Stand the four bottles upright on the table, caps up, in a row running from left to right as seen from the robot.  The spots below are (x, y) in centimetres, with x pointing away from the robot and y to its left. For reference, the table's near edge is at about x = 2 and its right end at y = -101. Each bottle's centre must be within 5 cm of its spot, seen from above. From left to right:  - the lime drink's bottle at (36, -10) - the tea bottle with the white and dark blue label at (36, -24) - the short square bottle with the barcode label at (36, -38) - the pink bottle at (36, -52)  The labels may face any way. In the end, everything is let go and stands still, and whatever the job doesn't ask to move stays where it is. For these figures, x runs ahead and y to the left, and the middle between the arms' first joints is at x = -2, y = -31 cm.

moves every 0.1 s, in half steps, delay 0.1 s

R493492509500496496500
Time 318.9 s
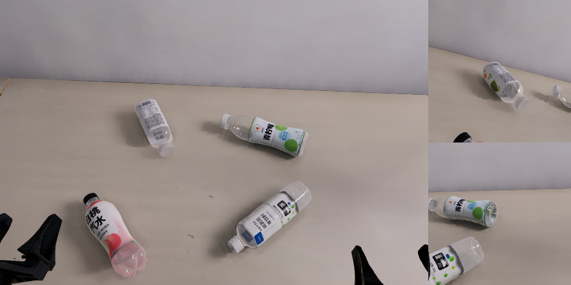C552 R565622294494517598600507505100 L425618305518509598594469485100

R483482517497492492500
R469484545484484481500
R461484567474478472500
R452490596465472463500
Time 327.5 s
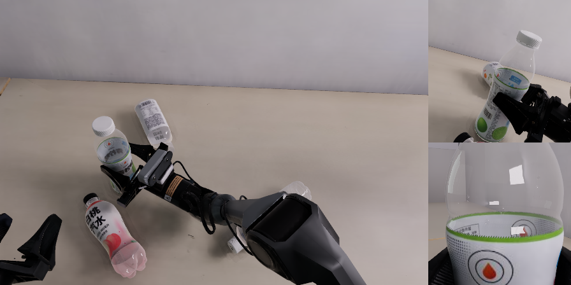C552 R444642352412481543544500590063 L425618305518509598594469485100

R500508498
R500506498
R500506498
R500506500
R500506500
R500506500
R500506500
R500506500
R500506500
R500504500
R500504500
R500504500
R500504500
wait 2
R500504500500500498537
R500504500500500498537
R500502500500500498530
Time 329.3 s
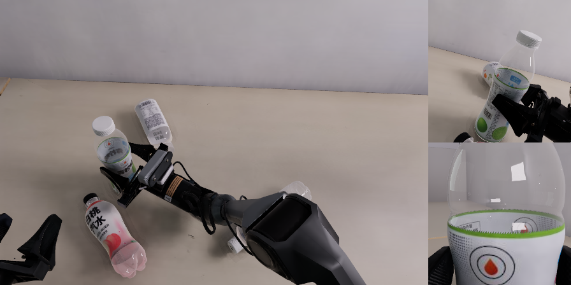C552 R443644352411483542543500590078 L425618305518509598594469485100

R500480502502502504511
R500464502505502508500
R500464502505502508500
R500466504505502508500
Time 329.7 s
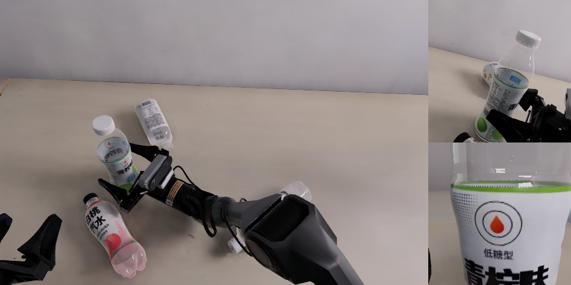C552 R444647352411486543543500590098 L425618305518509598594469485100

R500472502504500506500 L505508510492502503500
R500482500 L510514519486502505500
R500490500 L522496548475506510500
R500494500 L532466572469508515500
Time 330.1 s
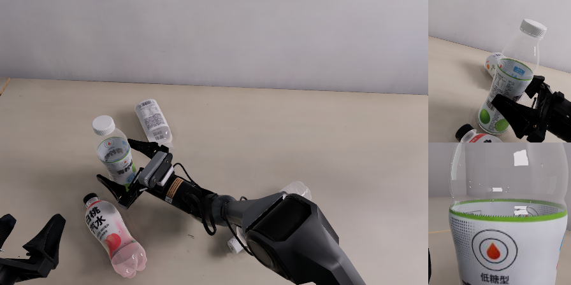C552 R444644352411484543543500590098 L426621307518517597594469488100

R508494495502502494500 L540448601463510519500
R517494493499504488500 L546450621458508523500
R543480482496506480500 L551460636458506527500
R564474477492508475500 L554466642458504527500
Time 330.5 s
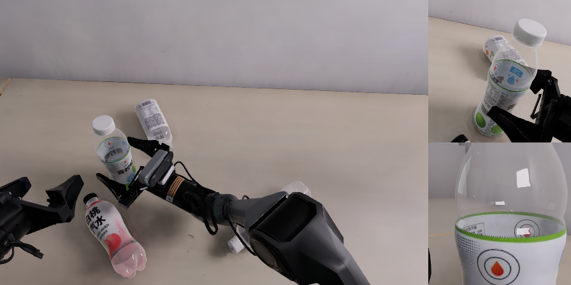C552 R445641351411485543544499590098 L432613323520540590597476489100

R604456472490516471500 L554472646464498525500
R634442471488522471500 L554474648466496527500
R656436469490528475500 L558486646468492527500
R664436473490532479500 L558492644470488528500
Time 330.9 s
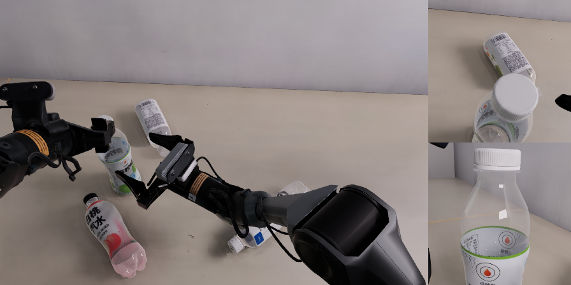C552 R462630345414498550551497586098 L441608349512560579599489493100

R668440474493534483500 L565512635474484526500
R670444474495536484500 L569530629474478524500
R670444472495536486500 L575564608476472520500
R670446470495538490500 L578590590477466516500
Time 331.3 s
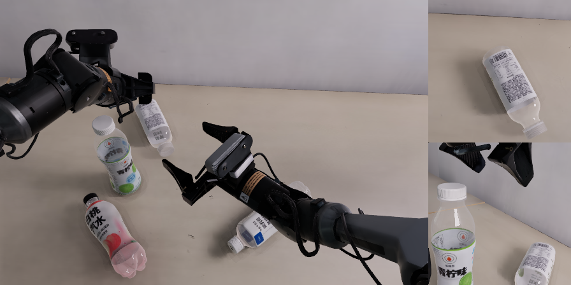C552 R489615340424504565565494576098 L453609372496572570600502503100

R668448466497540492500 L568620553481460510500
R666450463498540494500 L556640526482454505500
R663450459500542494500 L536634497488454499500
R663452457502544494500 L521620484494456496500
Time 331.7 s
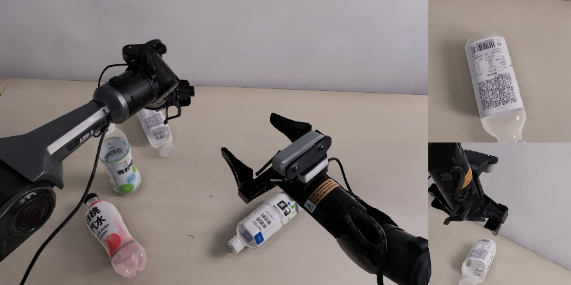C552 R516601335441503581580491559098 L464629381479579558597509523100

R663454455504548494500 L511588481496466494500
R663456455506552496500 L507566481496476494500
R651462456504552496500 L503540488498488496500
R639466459504550498500 L501520492
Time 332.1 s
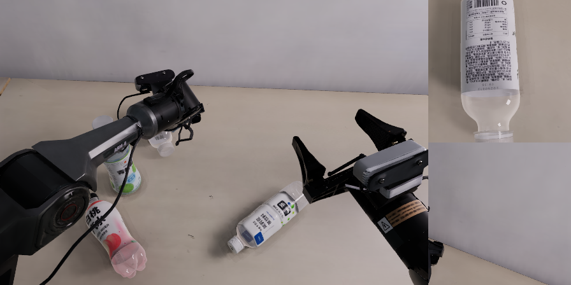C552 R543588327465496593593486534098 L467643379472581552592506539100

R604476470502538498500 L500510496
R574484478502528500500 L502506498
R537498491498514500500 L502504498
R518508499496508500500 L502504498
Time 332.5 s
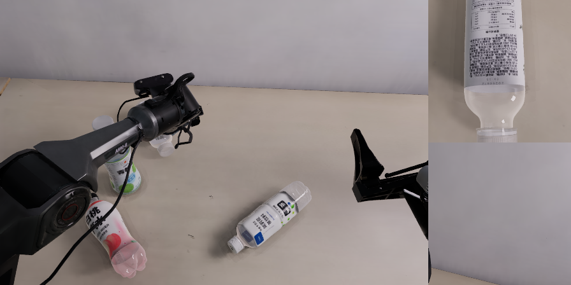C552 R559581321484490598598485514098 L466645378471581551591506541100

R508514503494504498500 L502504500
R506514504494502498500
R504514504494502498500
R502514504494502498500
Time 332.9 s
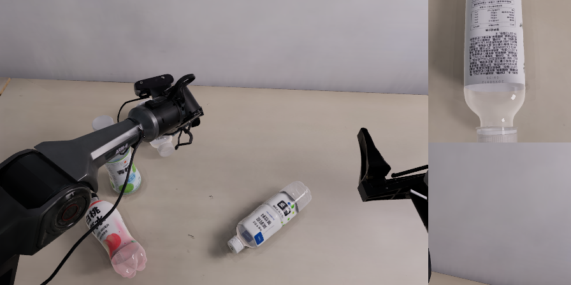C552 R560580321486490599598486512098 L466645378471581551591506541100

R502512504
R502508504
R500506502
hold
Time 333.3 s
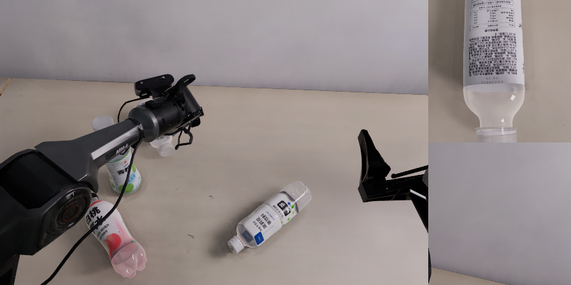C552 R561581321487492599598485511098 L466645378471581551591506541100

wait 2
L495506518502500500500
L491514537506500498500
L484540555508498497500
L474560570508498497500
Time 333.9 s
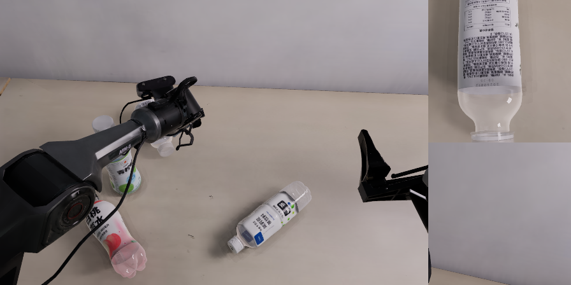C552 R561581321487492599598485511098 L467648380472581552591506540100

L467564563506496500500
L466560549
L474538530502498498500
L484520519
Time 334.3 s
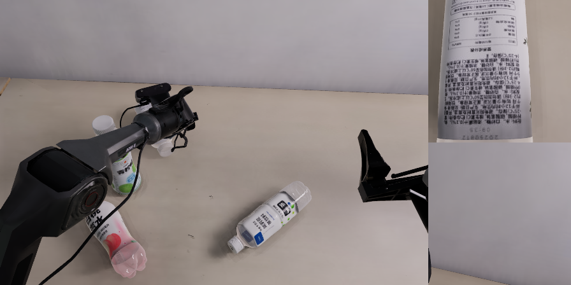C552 R561581321487492599598485511098 L462660388471580552591506541100

L492510503498498498460
L495510490494498500460
L495508488494498502460
L495506490494498502460
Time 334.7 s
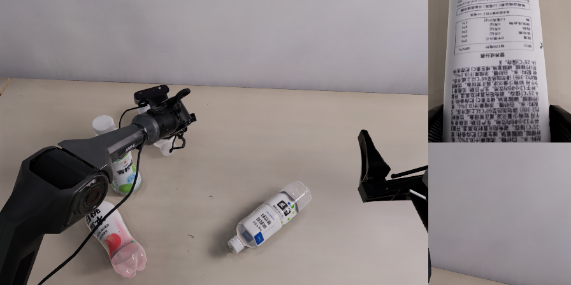C552 R561582321487492599598485511098 L461662390472580553591505541064

L495504492496498500460
L496504494496498500460
L496504494496498500460
L495504492
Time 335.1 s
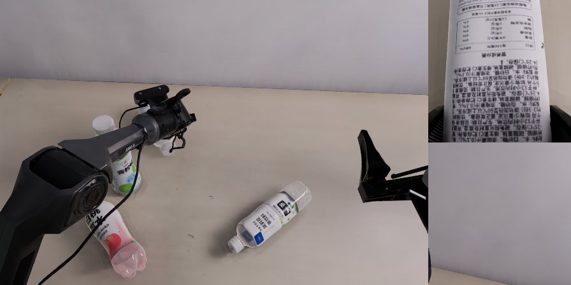C552 R561582321487492599598485511098 L461662390471580553591505541063

L496504494
L496504494
L498504494
L498504494
L498502496
L498502496
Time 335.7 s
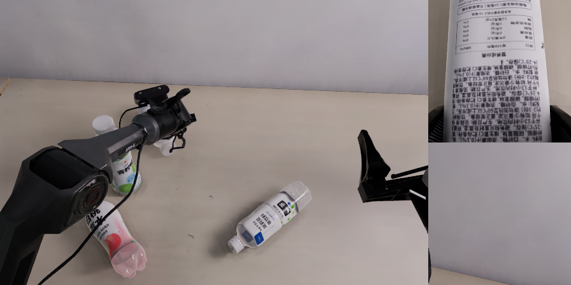C552 R561582321487492599598485511098 L461662389471580552591506541062

L498502496
L498504496
L498502498
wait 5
L514488501503498490490
L530472502506496477490
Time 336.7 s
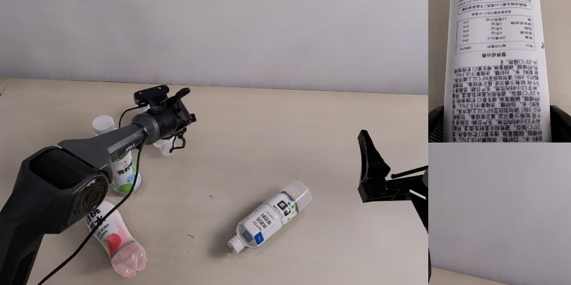C552 R561582321487492599598485511098 L461662389471581552591506541062

L560440497508492455490
L586412495511490437490
L607396483506490421490
L619386478505490413490
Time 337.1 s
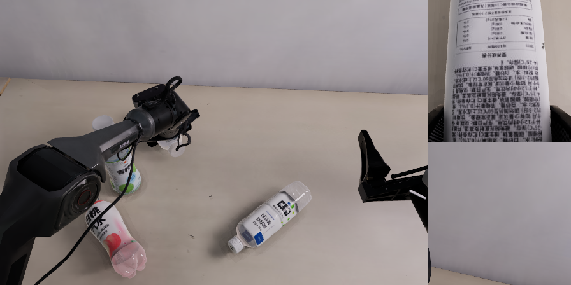C552 R561582321487492599598485511098 L468658384485587547587489548062

L622392468497488408490
L617402460491486408490
L613410453481482409490
L610412449477480412490
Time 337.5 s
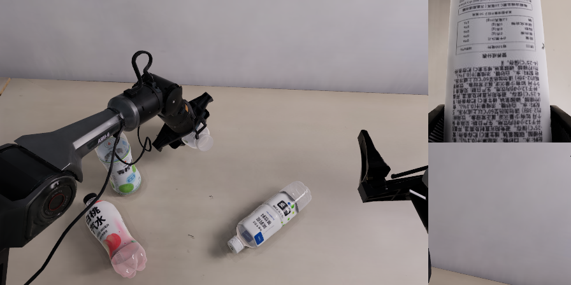C552 R561582321487492599598485511098 L486648375523590537568458561062

L601418440465476417490
L591422432457474419490
L581430439450464424490
L576438446446456428490
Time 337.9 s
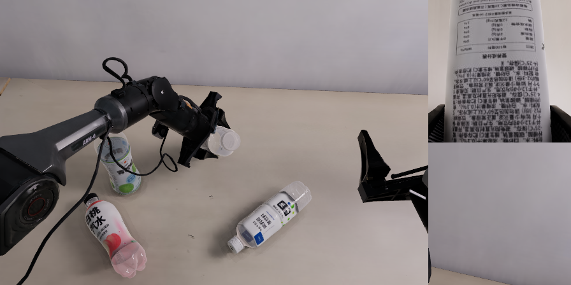C552 R561582321487492599598485511098 L502641361557580520536454581062

L567464460445448436490
L562488469443444444490
L549514490455448460490
L538530503466456473490
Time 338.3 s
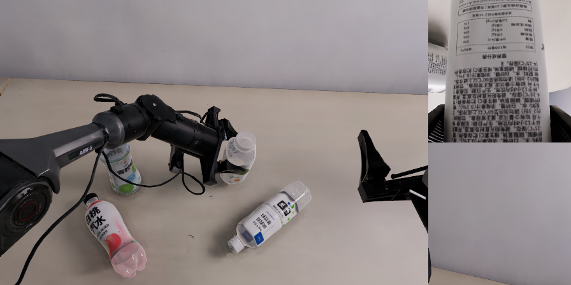C552 R561582321487492599598485511098 L512640350577563511501482598062

L521532510479468484490
L509530511485478493490
L503514514496488498490
L501500518502494502490
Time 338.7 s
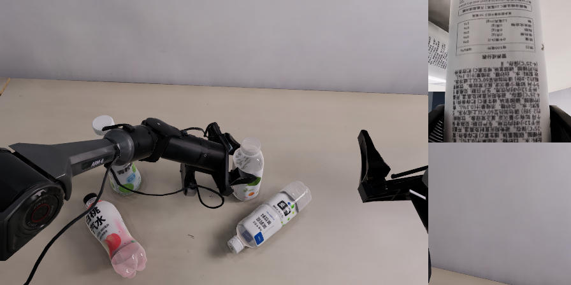C552 R561582321487492599598485511098 L516645349581558514483500599062

L497500516506496504490
L497500516506496504490
L497500516506496504490
L497500516506496504490
L497500516506496504490
L499500514504496504490
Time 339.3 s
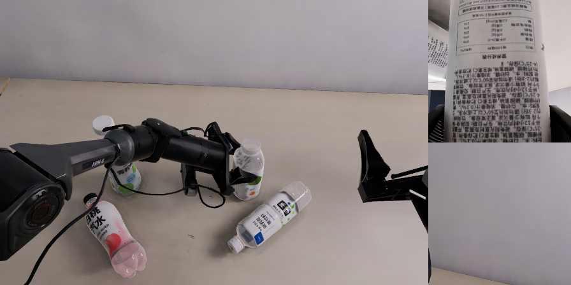C552 R561582321487492599598485511098 L517645349580557515482500598062

L499500510
L498500504
hold
hold
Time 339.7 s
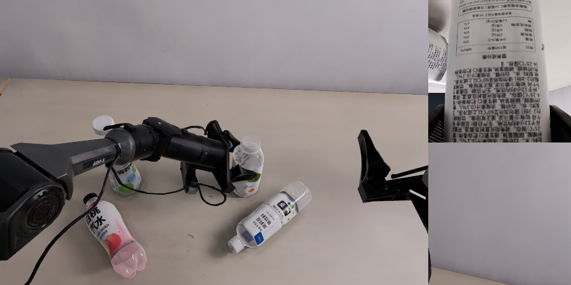C552 R561582321487492599598485511098 L516646351580558517480498598062

L500500500500502500538
L500500500500502500538
L502500498500500500532
L502496498500500498511
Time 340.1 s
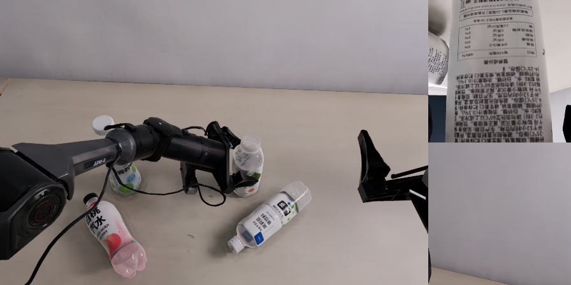C552 R561582321487492599598485511098 L516646351579559517481498598093

L502494500
L502494498
L502494498
L494496496498492500500
L484498497494484500500
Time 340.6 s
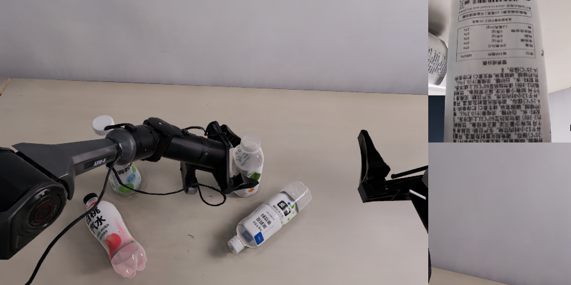C552 R561582321487492599598485511098 L516646351579559517480498598099

L464498483491474507500
L451496470489468511500
L449494434485458513500
L450494406483452513500
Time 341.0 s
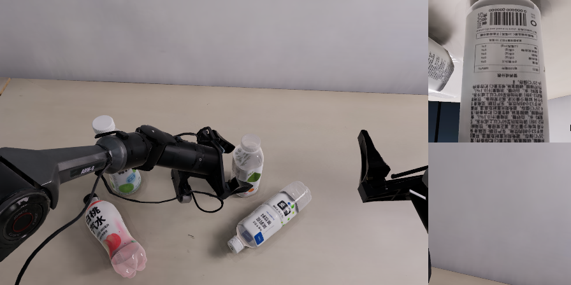C552 R561582321487492599598485511098 L510647347573563524468501595099

L472498374487454513500
L491500358489456511500
L501500367495464508500
L501498386498468506500
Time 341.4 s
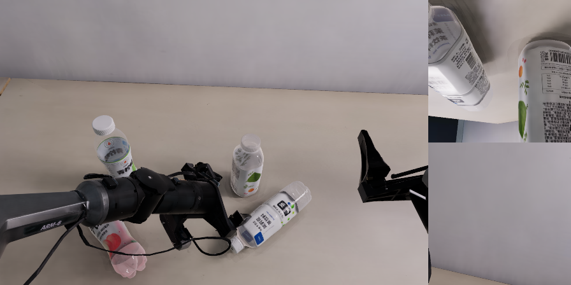C552 R561582321487492599598485511098 L507646326561571535447503585099

L499496418502480504500
L497496444504490504500
L496498472504494502500
L495498490
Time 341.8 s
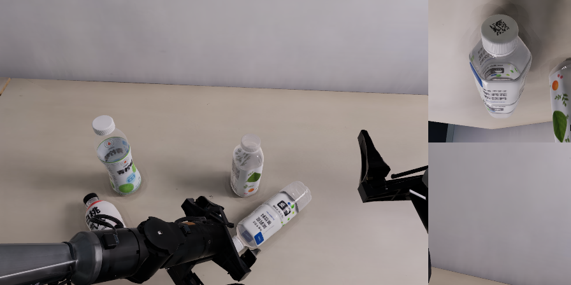C552 R561582321487492599598485511098 L509646311556572540440502580099

L496498498
L496496500
L494496500
L494498500
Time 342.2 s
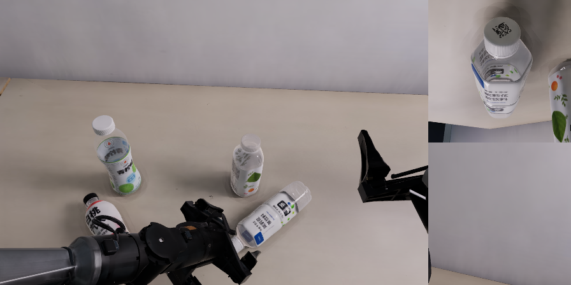C552 R561582321487492599598485511098 L508646310555572542438502579099

L496498500
hold
hold
hold
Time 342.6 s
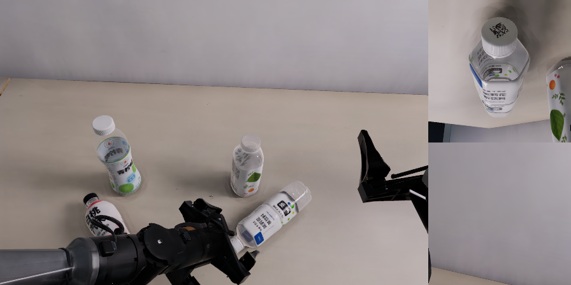C552 R561582321487492599598485511098 L508646310555572542438501579099

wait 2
L515514511498502502500
L528528524496502502500
L554558542495502506500
L571584554493502509500
L566588551493500507500
L554582542492500505500
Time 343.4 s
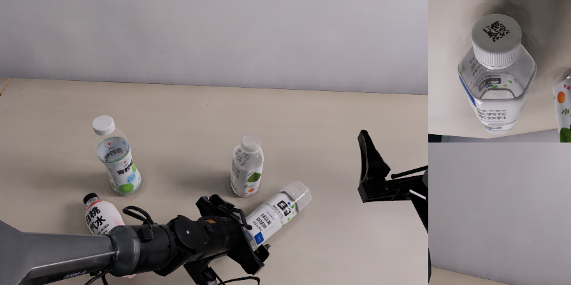C552 R561582321487492599598485511098 L516654317552575542438499579099

L534558529494500502500
L522542520496500502500
L511522507496500502460
L504510500498502500460
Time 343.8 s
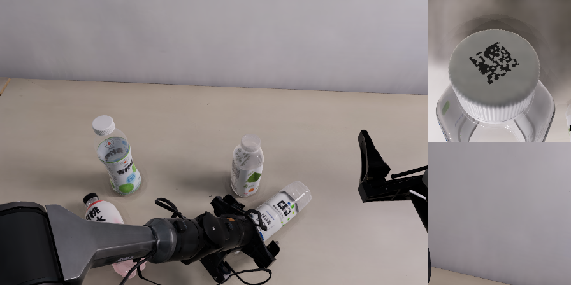C552 R561582321487492599598485511098 L521663321550577541438498579092

L502506498498502500460
L504506498498502500460
L504506498498502500460
L504506498498502500460
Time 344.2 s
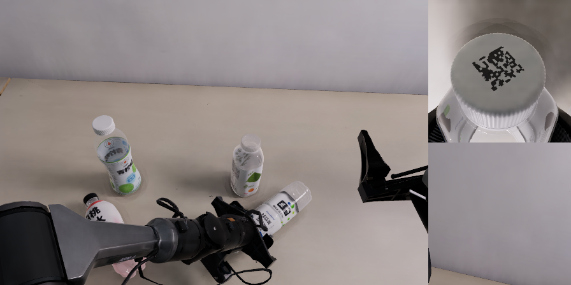C552 R561582321487492599598485511098 L521664321550577541438498579062

L504506498496502500460
L504506496
L502506498
L502506500
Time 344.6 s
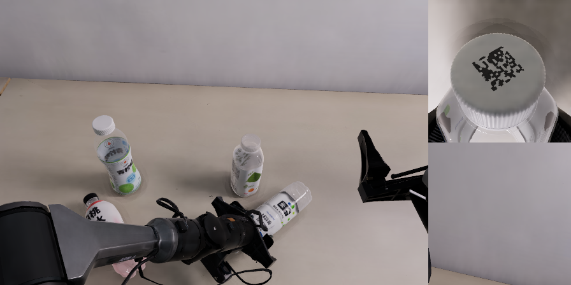C552 R561582321487492599598485511098 L521664321550577540438499579062

L502504500
L500504500
L498504500
L498504500
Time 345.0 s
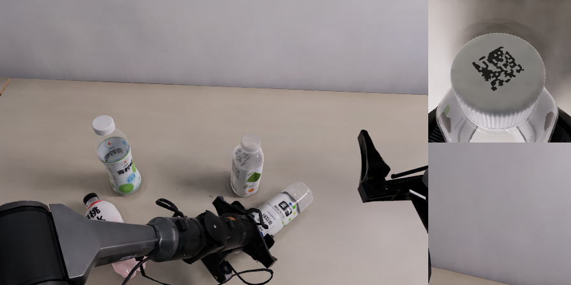C552 R561582321487492599598485511098 L522664321550577540439499579062

L498504500
L498504500
L498504500
L492490501504514504490
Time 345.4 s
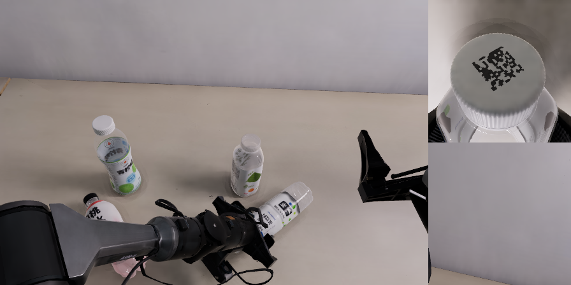C552 R561582321487492599598485511098 L522664321550577539439499579062

L484476499510530505490
L460456505521552516490
L441436511534570523490
L425424520547582532490
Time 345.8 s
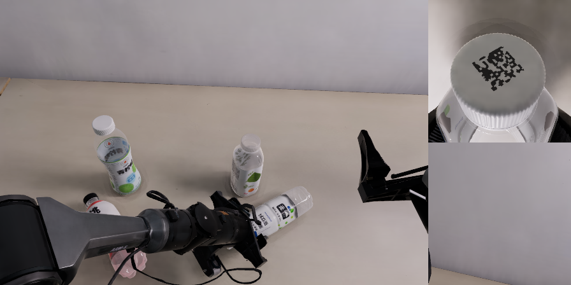C552 R561582321487492599598485511098 L518662322553578534454493588062

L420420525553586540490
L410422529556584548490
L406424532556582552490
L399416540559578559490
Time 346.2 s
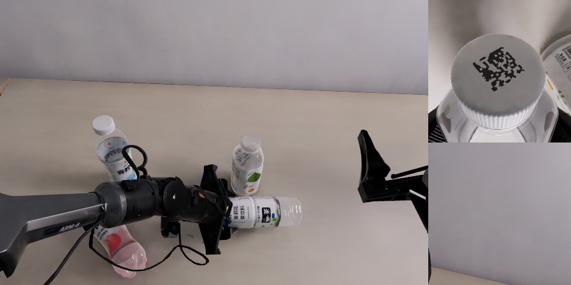C552 R561582321487492599598485511098 L504652325550582528503466594062

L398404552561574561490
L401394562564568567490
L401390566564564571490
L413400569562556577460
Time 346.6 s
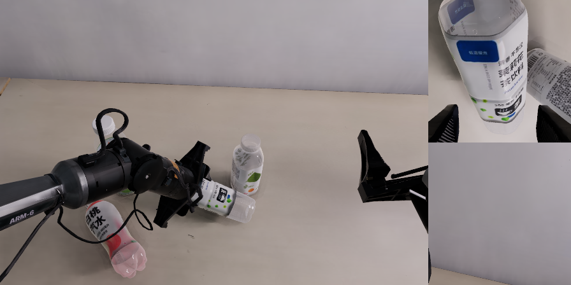C552 R561582321487492599598485511098 L488639333533588535553452570041

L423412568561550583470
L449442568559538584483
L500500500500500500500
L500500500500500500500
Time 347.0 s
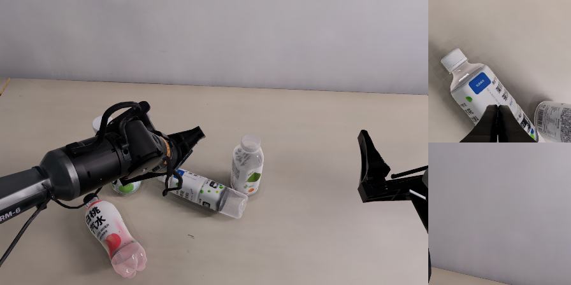C552 R561582321487492599598485511098 L477629343507584554586467539000

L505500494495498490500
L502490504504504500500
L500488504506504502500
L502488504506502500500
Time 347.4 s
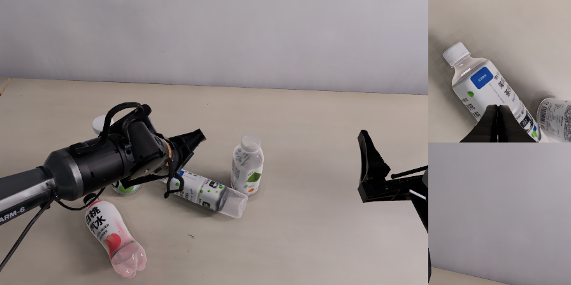C552 R561582321487492599598485511098 L477631342509586551584466542000

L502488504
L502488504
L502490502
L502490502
